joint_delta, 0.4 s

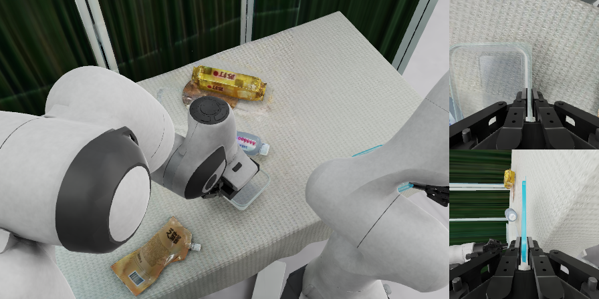R joints -72 44 -28 -123 49 77 -135, 97 -555 54, 75 63 -21, -16 -13 -98, 8. L joints -25 15 -24 -144 14 161 56, 303 -130 61, 3 -8 -100, -32 94 -8, 6. Camera -141 101 981, 49 -26 -83, -48 -88 0

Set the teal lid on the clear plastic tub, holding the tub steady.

R501496499494499503500493 L499510502501503507499494
